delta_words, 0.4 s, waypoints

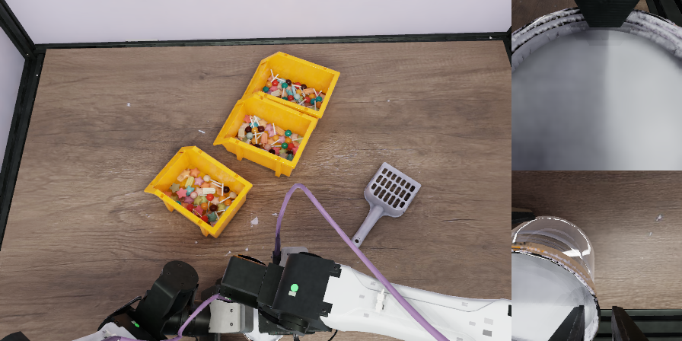R 56 765 85, 0 100 -1, 100 0 3, 16. L -4 824 84, 87 48 0, 2 -3 -100, 87. Camera 849, 0 91 42, 100 0 0

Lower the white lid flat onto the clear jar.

R right 48 up 56 tipaway 0 open 1 L left 23 up 7 near 1 tipleft 5 open 1
